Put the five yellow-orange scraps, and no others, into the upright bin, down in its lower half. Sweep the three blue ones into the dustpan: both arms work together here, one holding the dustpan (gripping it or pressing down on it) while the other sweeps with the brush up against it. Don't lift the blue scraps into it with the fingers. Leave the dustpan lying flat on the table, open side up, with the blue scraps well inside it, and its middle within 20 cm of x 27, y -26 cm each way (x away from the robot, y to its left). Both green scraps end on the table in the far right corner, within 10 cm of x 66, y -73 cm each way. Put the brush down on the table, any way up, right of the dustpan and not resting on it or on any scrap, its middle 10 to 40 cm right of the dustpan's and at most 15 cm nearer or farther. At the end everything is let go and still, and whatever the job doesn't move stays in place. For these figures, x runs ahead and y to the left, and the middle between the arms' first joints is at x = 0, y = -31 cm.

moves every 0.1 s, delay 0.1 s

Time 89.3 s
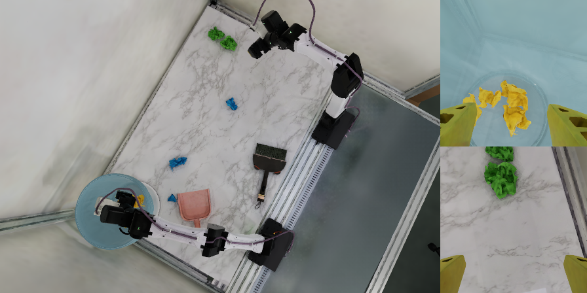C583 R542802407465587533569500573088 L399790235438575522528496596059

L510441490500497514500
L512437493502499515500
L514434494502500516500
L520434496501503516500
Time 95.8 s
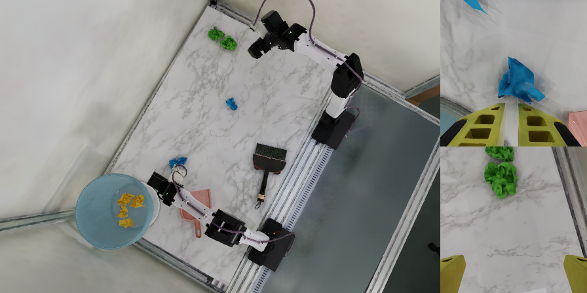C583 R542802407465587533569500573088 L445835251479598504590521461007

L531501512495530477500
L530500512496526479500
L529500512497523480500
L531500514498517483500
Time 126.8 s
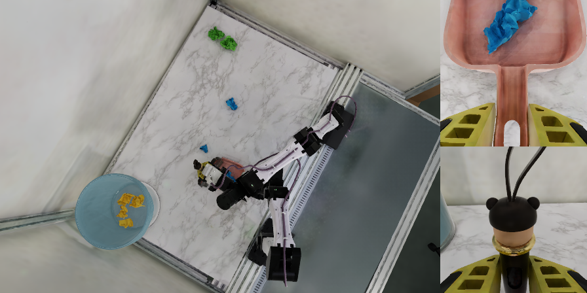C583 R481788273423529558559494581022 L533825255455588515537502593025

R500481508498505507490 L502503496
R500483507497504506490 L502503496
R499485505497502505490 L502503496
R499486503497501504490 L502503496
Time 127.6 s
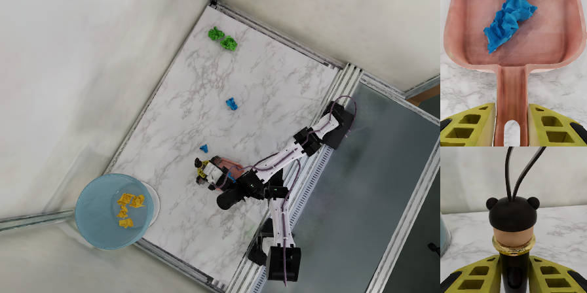C583 R481786275425525561562496578022 L533825255455588515536502593025

R500490500 L502502497
R501493500 L502502498
R501496500 L502502498
R501498500 L502502498
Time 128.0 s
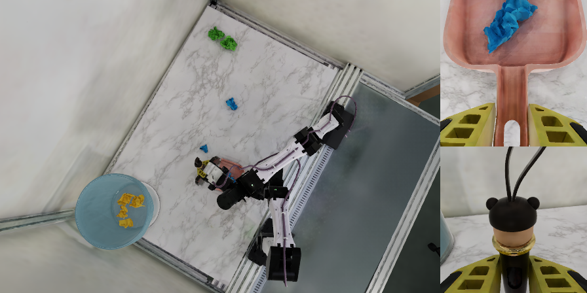C583 R481784275424524561562499578022 L533825255455588515535502594025

L502502499
L501502499
R500502500
R500502500
R509490504
R517479507502500497490
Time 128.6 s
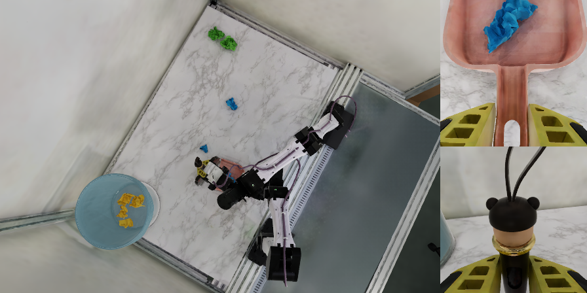C583 R481783275424524561562499578022 L533825255456588514535502594025

R523465511501500498490
R525459514
R519472527499501498490
R512489539499502496490
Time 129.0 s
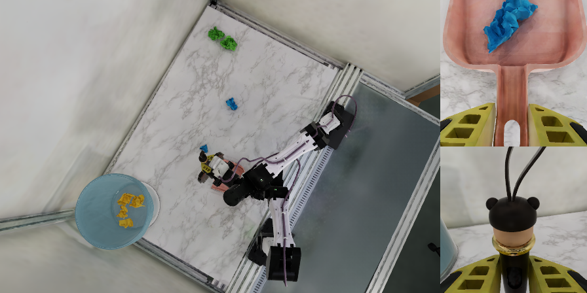C583 R486767279424523560563503578022 L533825255456588514535502594025

R504509553500504493490
R495520564500505492490
R493525567499505492490 L501499500503499510490
R492524564498503493490 L502498501508497520490
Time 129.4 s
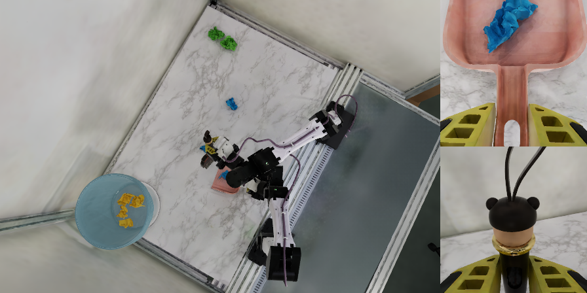C583 R490763297429526566569502573022 L533825254456588514535503594025

R492519559498502494490 L505497513509503528490
R492515557497501495490 L502491529511508532490
R491514558497501495490 L498482551513514533490
R491515559497501495490 L496473565515518534490
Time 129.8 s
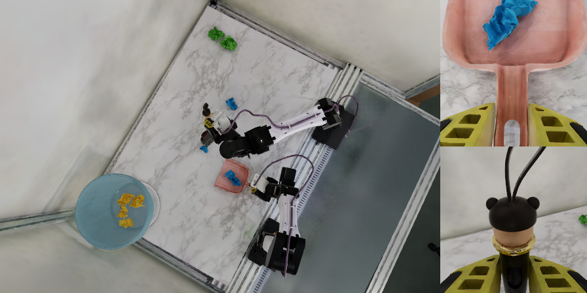C583 R489765321437531571575500566022 L538830254441579516543514589025

R491516560498501495490 L497468573515519532490
R491518559498501495490 L500464577515520532490
R490518559497501494490 L500466565515516527490
R490516559497501495490 L499470552513511522490
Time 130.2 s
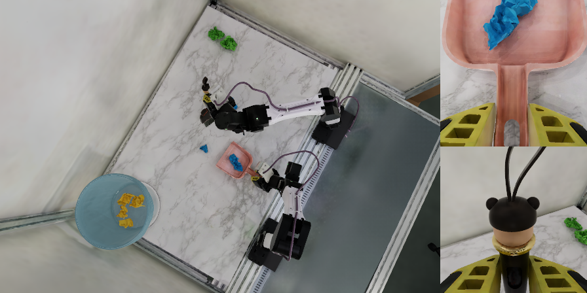C583 R489767344444535575580499560022 L538830268429563531556525579025

R489515560497501496490 L499471537513506516490
R487514560497502497490 L498473528512502512490
R485515539 L502476529509505503490
R483523519499498497490 L506480533504510495490
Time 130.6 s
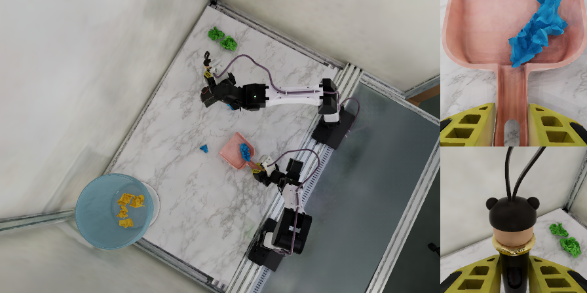C583 R491765366451537579585501552022 L538829274426556539561530573025

R482534504499496495490 L507481537502512488490
R480538499499495495490 L507477541502513484490
R480539502499495496490 L509476542502514480490
R482540504499496496490 L510477541501514480490
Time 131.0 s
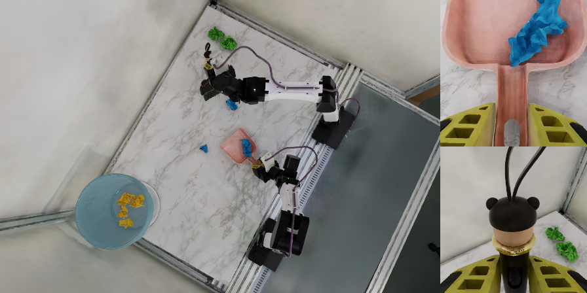C583 R491765370452538579586501551022 L539830279437566541571528565025

R482544504499496495490 L509476539500514480490
R484547507499497495490 L507475538500514481490
R485549506500497495490 L503476535500511484490
R485550504500497495490 L500477534500509486490
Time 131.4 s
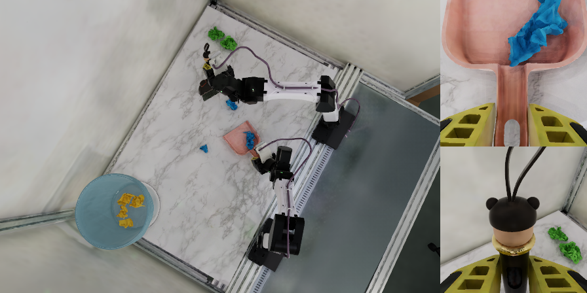C583 R490767371452537579586502551022 L541829287458581541582514555025

R485549501500497495490 L496480531501505491490
R485548501499497496490 L493485527501503495490
R487547500499497496490 L492489522501501498490
R488546500499497495490 L491489522501500499490
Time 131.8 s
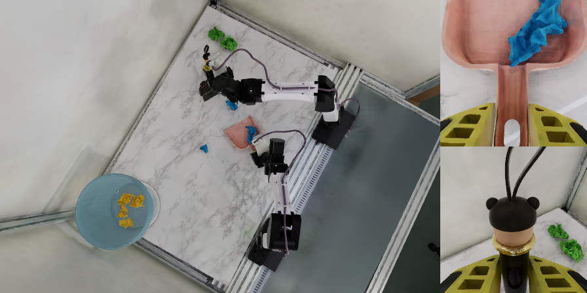C583 R490772372452538579586501551022 L541827292471587539586506551025

R488544500499497495490 L490491520501500499490
R488541500499497496490 L489492519501499500490
R488541500499497496490 L490492516501499501490
R488541500499497496490 L490492515501499501490
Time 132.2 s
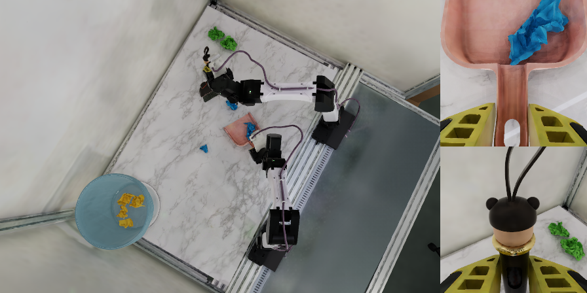C583 R490775372452538579586501551022 L540827296473589538586504551025

R488541500499497496490 L490492513
R489542500499497496490 L490492513
R489542500499497495490 L491493512
R489542500499497495490 L491494512502499503490
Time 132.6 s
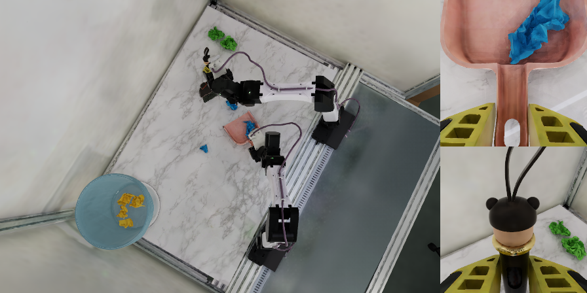C583 R489777372452538579586501551022 L539827297474589537586504551025

R489541500499497496490 L491495511502500503490
R490541500499497496490 L491496510502499503490
R490541500499497495490 L491497510502499503490
R490540500499497495490 L491498510503499503490
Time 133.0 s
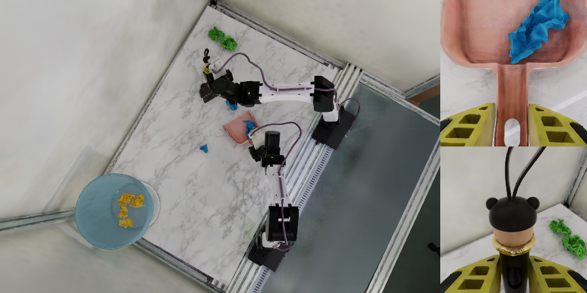C583 R489779372452538579586501551022 L539827298474589537586504551025

R490539500499497495490 L491499509502499503490
R490538500499497495490 L491500508502499503490
R490538500499497495490 L491500508502499503490
R491537500499497495490 L491500508502499503490
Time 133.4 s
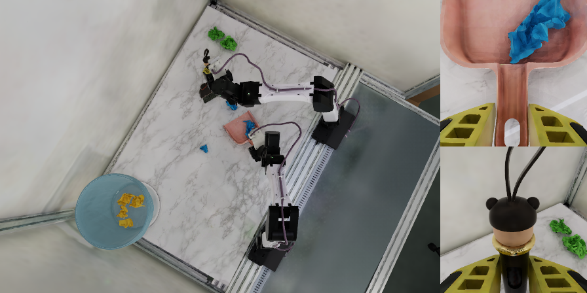C583 R489779372452538579586501551022 L539828298474590536586504551025

R491537500499497495490 L491500508502499503490
R491537500499497495490 L491499508502499503490
R492533500499497495490 L491499507502499503490
R494521500500497497490 L492498507
R497505500 L494496506
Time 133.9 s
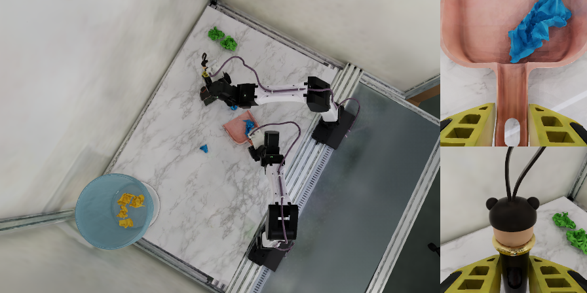C583 R488789372453541578585497553022 L539829298474590536586504551025

R498494500 L495495505
R499493500 L496495505
R501495500 L497494505
R501496500 L498494504
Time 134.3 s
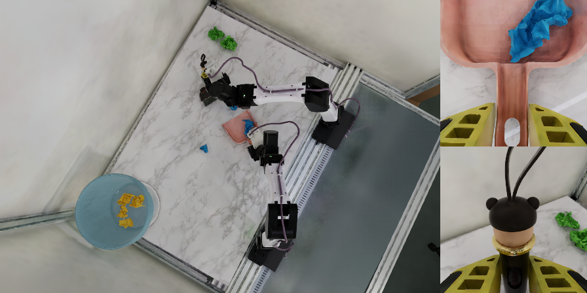C583 R487790372451541577584497554022 L538829298474589536586505551025

R502497500 L498494503
R502497500 L499494503
R502497500 L499495503
R502497500 L500495503
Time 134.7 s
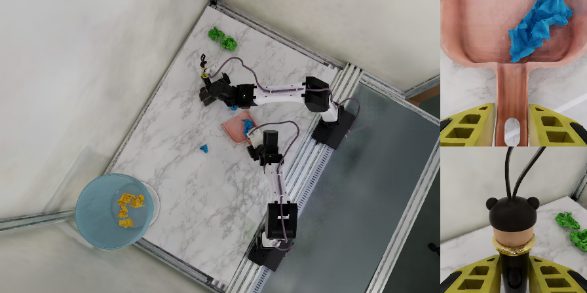C583 R487790372451540577584497554022 L537829299473589536586506551025

R502497500 L500495503
R502497500 L501496503
R502497500 L501496503
R501496500 L501497502
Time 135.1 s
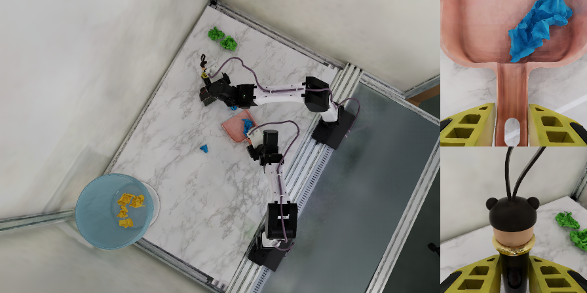C583 R487790372451541577584497554022 L537829299472589536586506551025

R501496500 L501497501
R501496500 L501498501
R501496500 L501498501
R501496500 L501498501
R501497500 L501498501
R501497500 L501498501
L501498501
L501498501
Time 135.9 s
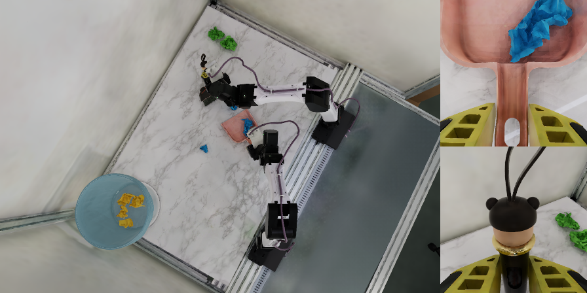C583 R487789372451540577584498554022 L537829299472589537586506551025

L500498501
L500498501
L501499499499500499490
L501500498498500498490
L501501497496500498490
L502502496495500497490
L502505494493500497490
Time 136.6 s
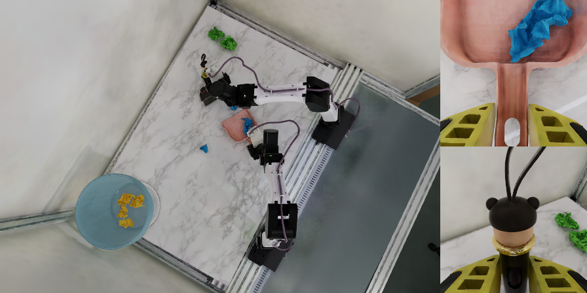C583 R487789372451540577584497554022 L537827300472589537586505551025

L502509492492500496490
L502512492491500496490
L502514491491500496490
L502517491491500496490
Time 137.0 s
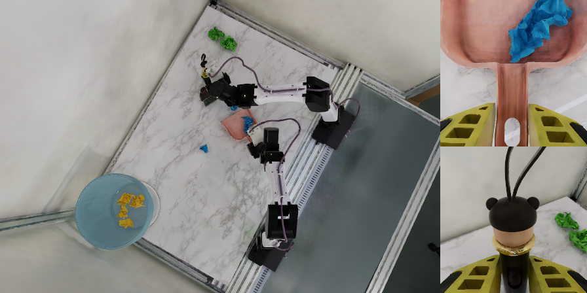C583 R487789372451540577584497554022 L537825301472589537586505551025

L502519490491500496490
L502520490491500496490
L502516492492500496490
R507500492500502500490 L501508496496500497490
